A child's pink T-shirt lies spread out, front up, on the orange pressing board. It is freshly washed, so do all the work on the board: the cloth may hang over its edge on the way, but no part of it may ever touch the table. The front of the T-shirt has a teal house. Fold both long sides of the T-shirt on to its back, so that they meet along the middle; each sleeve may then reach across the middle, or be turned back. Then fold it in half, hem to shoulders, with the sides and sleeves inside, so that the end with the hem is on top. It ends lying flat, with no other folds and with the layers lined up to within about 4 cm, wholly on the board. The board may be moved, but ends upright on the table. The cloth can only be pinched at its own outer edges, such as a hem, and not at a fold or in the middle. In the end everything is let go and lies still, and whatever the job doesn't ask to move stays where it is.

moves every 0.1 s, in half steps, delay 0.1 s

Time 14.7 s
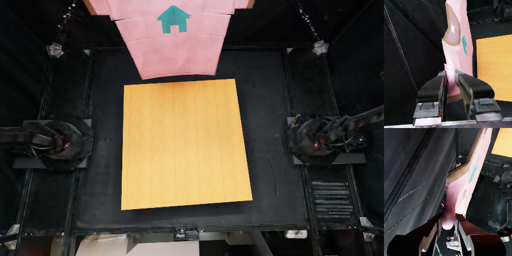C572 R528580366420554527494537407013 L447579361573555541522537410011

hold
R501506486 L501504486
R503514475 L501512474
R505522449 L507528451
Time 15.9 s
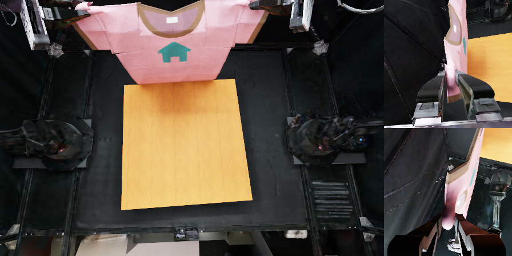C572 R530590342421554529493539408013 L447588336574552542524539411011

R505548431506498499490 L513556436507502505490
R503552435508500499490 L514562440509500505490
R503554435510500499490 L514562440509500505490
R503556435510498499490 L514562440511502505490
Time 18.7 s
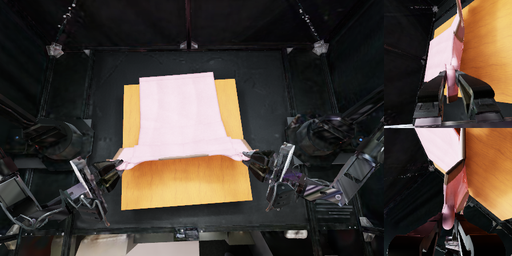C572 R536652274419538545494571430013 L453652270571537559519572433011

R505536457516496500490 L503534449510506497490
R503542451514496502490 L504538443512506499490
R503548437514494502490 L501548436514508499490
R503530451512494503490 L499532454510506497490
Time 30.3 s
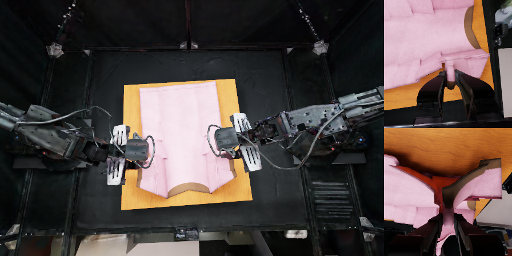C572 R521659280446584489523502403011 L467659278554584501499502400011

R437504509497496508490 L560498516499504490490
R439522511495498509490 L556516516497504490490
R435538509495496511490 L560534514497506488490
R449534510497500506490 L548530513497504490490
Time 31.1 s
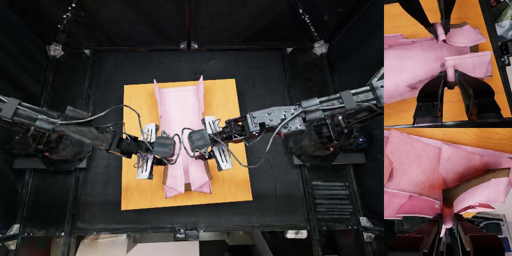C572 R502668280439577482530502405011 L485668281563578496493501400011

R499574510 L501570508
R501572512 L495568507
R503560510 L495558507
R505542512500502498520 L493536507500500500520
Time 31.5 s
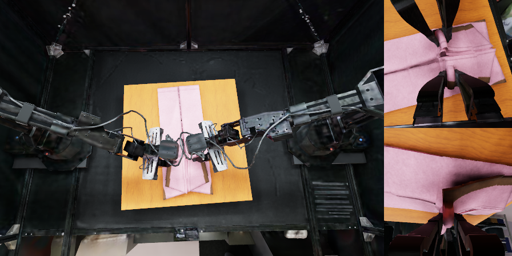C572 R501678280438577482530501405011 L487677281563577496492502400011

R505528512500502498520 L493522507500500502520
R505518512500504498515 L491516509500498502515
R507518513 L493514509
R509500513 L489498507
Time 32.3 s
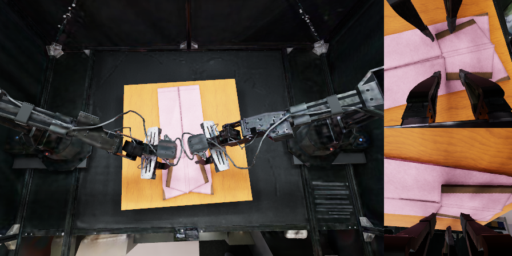C572 R503678280440578482530502405030 L485677282562578497492502400029

R501470508 L496472500
R499490510 L498488500
R499490508 L500492500
R499490508 L500492498
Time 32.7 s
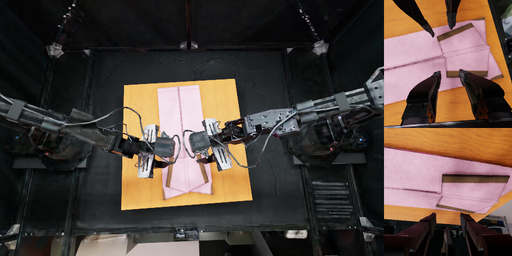C572 R504674280440578483530502405030 L484673282562578497493502400029

R499488508 L500492500
R499494506 L500494500
R498498504
R498498504
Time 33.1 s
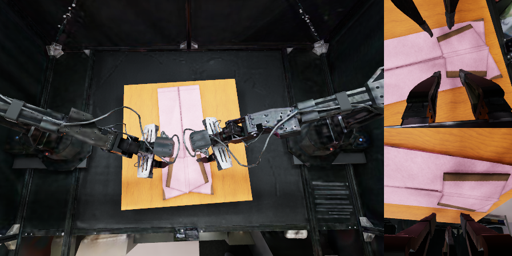C572 R504673281439577483529502404030 L484672282563578497493502400029

hold
hold
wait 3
R500504516 L498502516
R497502532 L495504533500498500500
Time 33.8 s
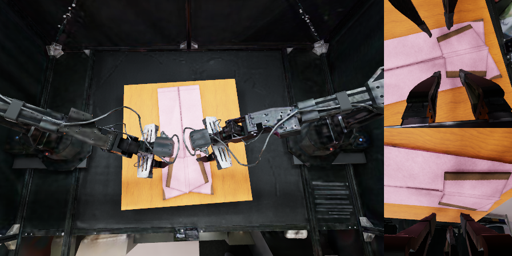C572 R504672281439577483529501404030 L484672282563578496492502400029

R496508561500504498500 L495508563498492502500
R496510575498508498500 L489514582498490502500
R495512583498508498500 L485520590498488504500
R497516581500506496506 L483518588496488504506
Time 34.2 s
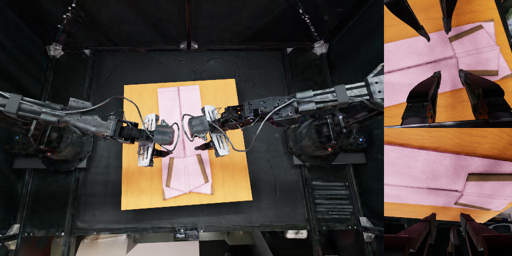C572 R502672292437576484527502404030 L484671292564577498493502400029

R497520581500506496506 L483520586496490504506
R495522581497506494500 L483520584496490504500
R496520559497506494500 L484518562496490502500
R496520557497506494500 L482520560496490504500
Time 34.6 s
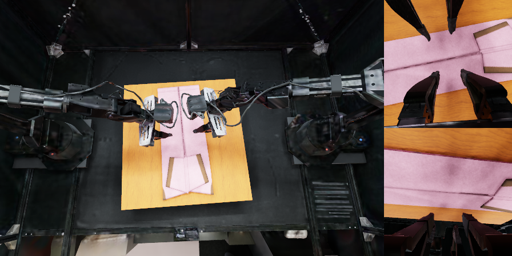C572 R501673307437577487523502403035 L483672306564577500497503400034

R494518561 L483522568496492504500
R494522577498504496500 L483524582496490504500
R497518563498506496500 L485524566494490505500
R496520559498506496505 L486522562494490505506
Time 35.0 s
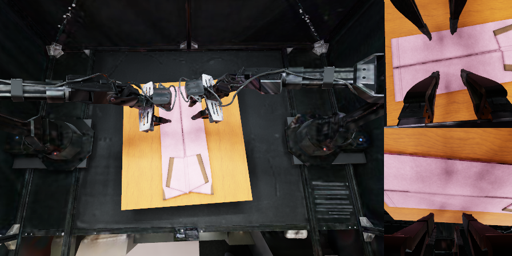C572 R500674321437577489519502402035 L481673320564577503501503400034

R494520561498504496505 L487522566495492507506
R494520575498504496500 L487518582496490504500
R496518561498504496500 L491514565496490502500
R496518553498504496500 L492512557496492502500
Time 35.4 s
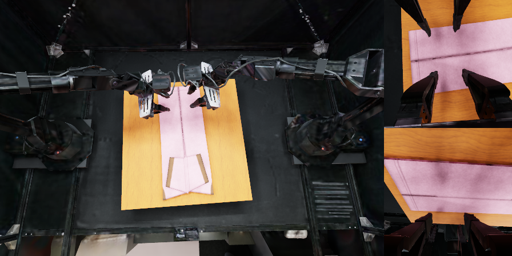C572 R499675333437577491516502401040 L479675332563578505505503400040

R495518547 L494512553496494502500
R495518547496502496500 L494512555496492502500
R498516542496504496500 L493512547496492502500
R497516532 L494512539496494502500
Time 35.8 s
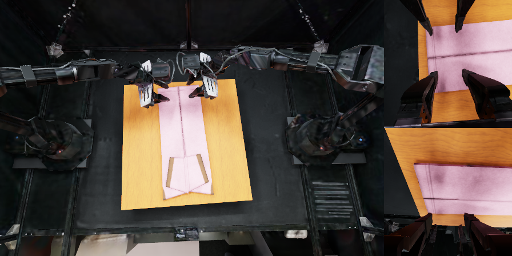C572 R498676341437577492514501401040 L479676340562578507508502400040

R497514525 L497510528
R498514516 L497510525
R499516514 L496508521
R501514514498502496500 L496508519
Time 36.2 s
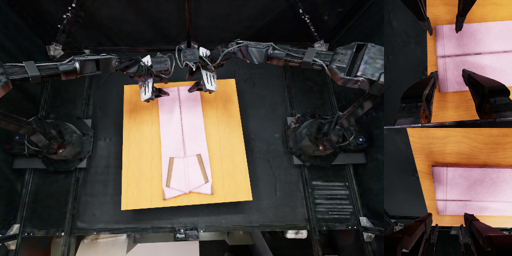C572 R498677345437577492514501401040 L478676344562578507508502400040

R499512514 L496508521498496500500
R499512514 L496508521
R501512512 L498506516
R501512506 L497508512
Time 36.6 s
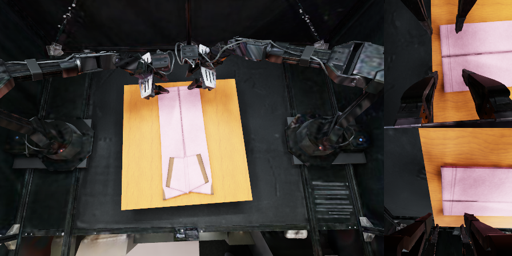C572 R497677348437577493513501401040 L478677347562578507509502400040

R502514500 L497508506
R500510496 L498506502
R500512496 L498506502
R502512496 L496506504
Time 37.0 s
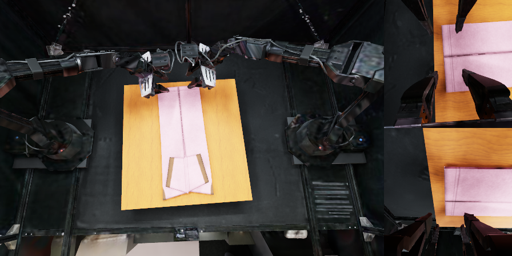C572 R497678348438578493513501401040 L478677348562578507509502400040

R500508496 L498504502
R500506496
R500504498
hold
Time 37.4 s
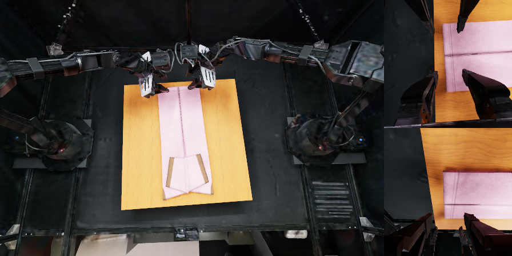C572 R497679348438578492513500401040 L478678348561579507510501400040

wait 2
R502512502 L496512502
R505526506 L492526505
R507540505 L492538505
R509548505 L490546499
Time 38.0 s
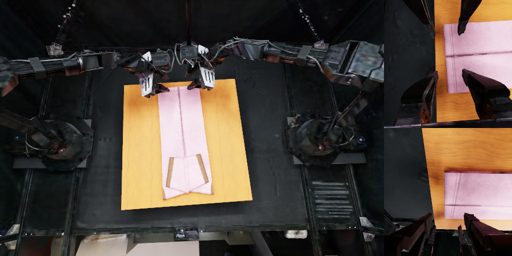C572 R497681349437578492514501401040 L478680349562578507509502400040

R508546499 L491548495
R508544497 L491544495
R508540499 L491538495
R510534497 L491532495
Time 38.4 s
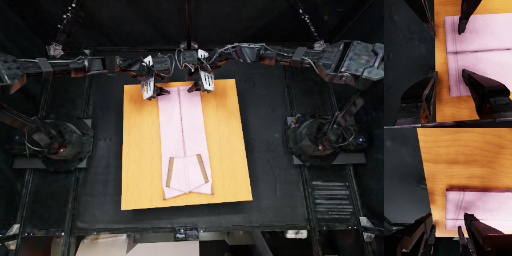C572 R497686349437577492514501401040 L478685349563577508510502400040

R508528497498502496460 L491530493496498504460
R510528499500502496460 L489528493496498504460
R512528503500502496474 L487528495499498506474
R514528501499500494489 L487528491497502508489
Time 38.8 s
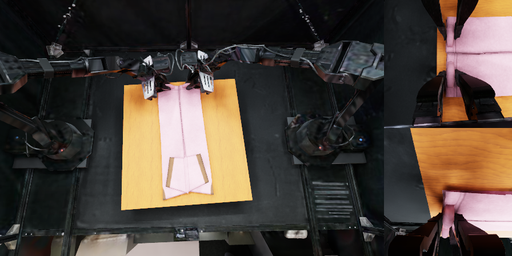C572 R496686348436576492513501401012 L479685350564576509512502401012

R514528501497500494489 L487528487497502506489
R514528501497502494489 L487528487497502506489
R514528501497502492490 L487528489497502506490
R514526502499502492490 L487528489497502508490
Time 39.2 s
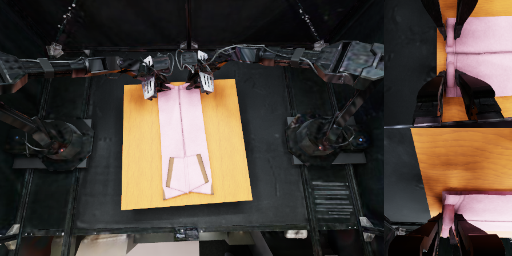C572 R496686348436576492514501401012 L479685350564576509511502401012

R512506499501502494490 L489506489501502508490
R508486501505500493490 L493486487505502508490
R510456495518498496490 L494458485517504508490
R507426491528498501490 L498430482527504507490
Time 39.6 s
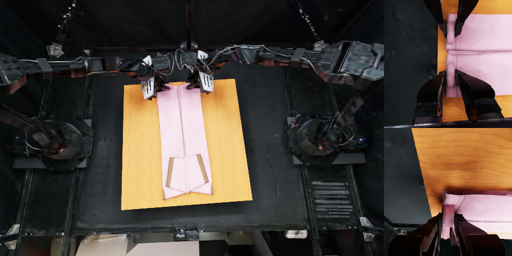C572 R497686349438578494512502401012 L478684350562578511513503401012

R501434488523498504490 L504440485524506501490
R501462486512498503490 L505466489516508500490
R503488494 L502486498506504499490
R504492496 L502490498
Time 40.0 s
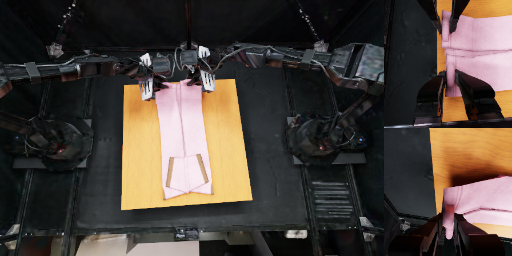C572 R497679349438578502513513402012 L477677348560578517511513401012

R501490494 L502490498
R503490494 L504492496
R503494494 L502492498
R501498494 L502496498
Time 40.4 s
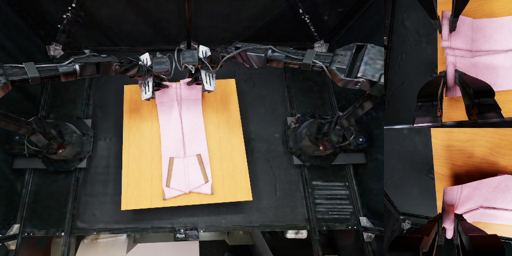C572 R497678348437578503513514402012 L477677348560578517511514402012

hold
hold
hold
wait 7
R502458486518500502490 L502458484518500502490
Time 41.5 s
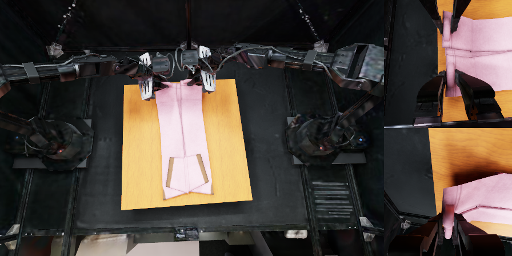C572 R497677348437578503513514402012 L478676348560578518511514402012

R503416470535498504490 L503416470535500504490
R502390443545496505490 L508388447549504505490
R505392435549496505490 L507386437555506508490
R508406423551496505490 L508396425557506508490
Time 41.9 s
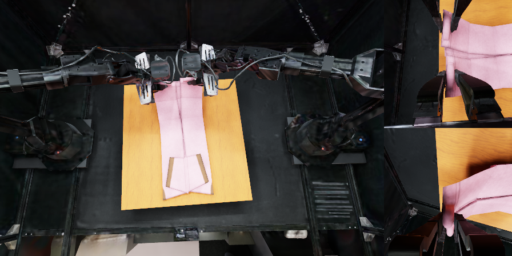C572 R498663341435574517511531406012 L478663341558575531513530405012

R511412416553496502490 L511402416557506508490
R512434420548496501490 L510424423549504507490
R508450429542496500490 L509442433541500506490
R508462439538498500490 L508456439535498504490
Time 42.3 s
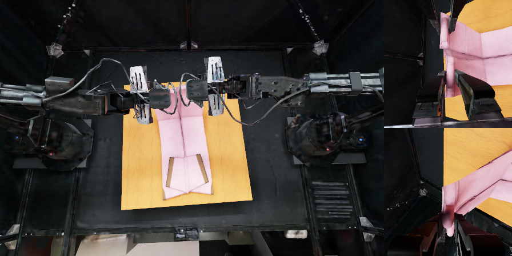C572 R499649326432565535511556418012 L480647325557565550508557418012

R506476461526500499490 L506472461525498503490
R505484455526500499490 L507480455525498503490
R506486445528502501490 L510484445526496503490
R506484429532500501490 L510482426533498505490
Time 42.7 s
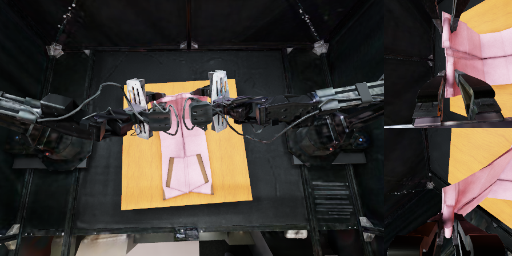C572 R501643316431557545510568428012 L481642315556557560508569428012

R502492445526498499490 L508486445525500503490
R503502449522500498490 L508492447520498502490
R502508443522502498490 L510494443518496502490
R502508423522502498490 L512498424522498502490
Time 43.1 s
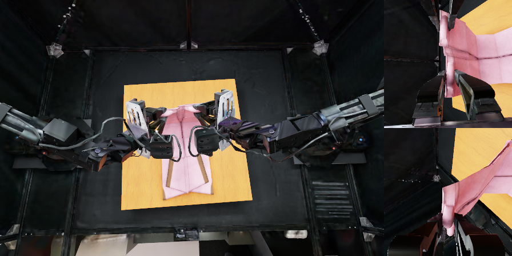C572 R503640305430550551509577437012 L482639304555549567507578437012

R498506440518500498490 L508498443516498500490
R496508442512500501490 L508504443510498499490
R495512438506502501490 L510510441504496500490
R498518424 L512514426
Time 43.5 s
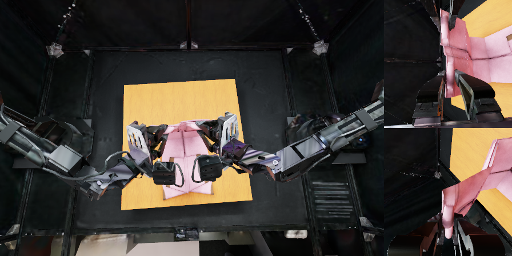C572 R504641293430546554509582443012 L483640292555545570506582443012

R498514440 L508510443
R498522444 L506518445
R498528442 L508526443
R498534428 L509534431
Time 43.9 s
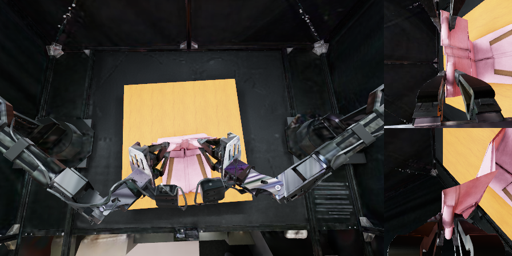C572 R505644282430546554509582443012 L485642280555545570505582443012

R496522446 L507524451
R497530452 L505528453
R496540448 L507538451
R497550436 L508548441
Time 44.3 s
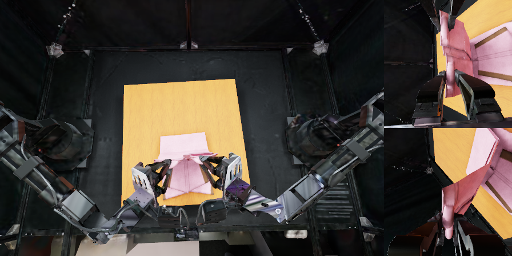C572 R506649272430546554510582443012 L486648270555545570505582443012

R499556436 L506556439
R498562442 L504560447
R499564450 L505560453
R498568458 L506564461
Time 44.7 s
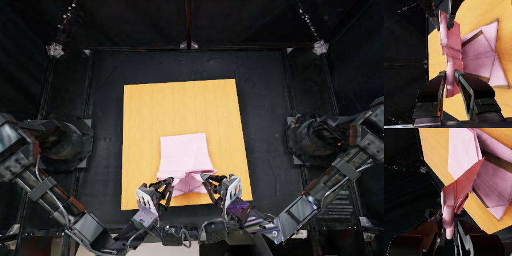C572 R508659261430546554510582443012 L487658260555545570505582443012

R496574464 L504570465
R495572470 L503568472
R495574476 L502570480
R496578480 L502574484
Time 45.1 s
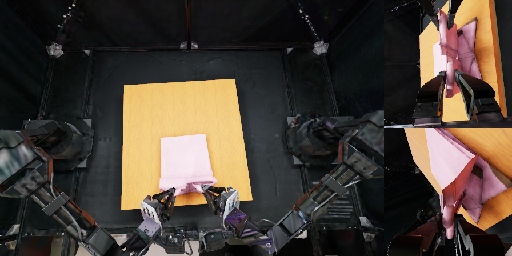C572 R508673255430546555509582443012 L487671253555545571505583444012

R497552488504500502519 L501550494502498498519
R502528496506500499519 L496530498500498500519
R502510502506500499514 L494516499502498500514
R502506502506500499500 L494500501
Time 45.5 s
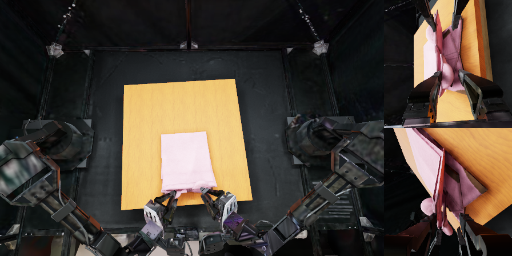C572 R508679253430546554509582443028 L488677251555545570506582443028

R515498490506500499500 L483490490
R528490481 L476480478
R543470469 L462464464
R551452466 L453450455
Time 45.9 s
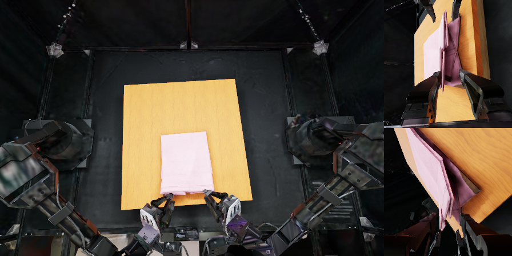C572 R512678251431546555510582444029 L485677248555544571506583444029

R557422470 L447422459
R558404478 L444400468
R555392486 L445386478
R550390493 L450384485
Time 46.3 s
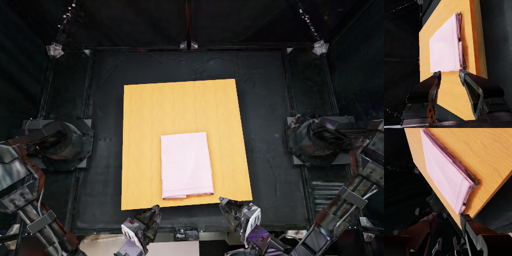C572 R524665245430546555511583445029 L474664240555544571505584445029

R528424497 L467420495
R510460501 L486456503
R498486502 L497478508
R496488502 L501484506
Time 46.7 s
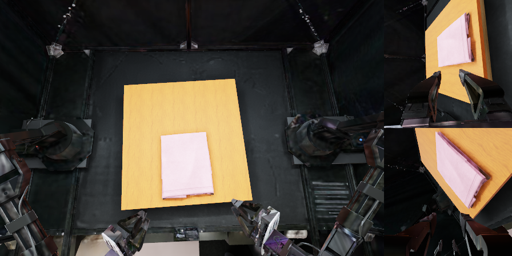C572 R528657244430546555510583445029 L470656238555544571505583445029

R496488502 L501484508
R496488498 L501484508
R496492500 L501486506
R496494500 L502490504
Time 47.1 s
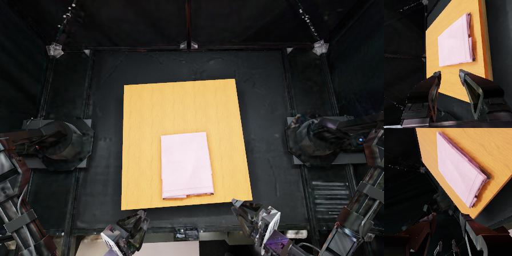C572 R528656245430545556510583445029 L470655239555544571506583445029

R498496500 L502496502
hold
hold
hold
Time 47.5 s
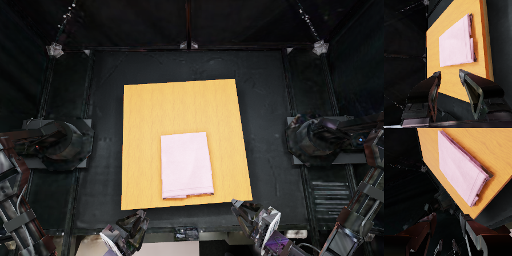C572 R527655245430545556509583445029 L470654239555543571506583445029

hold
hold
hold
hold
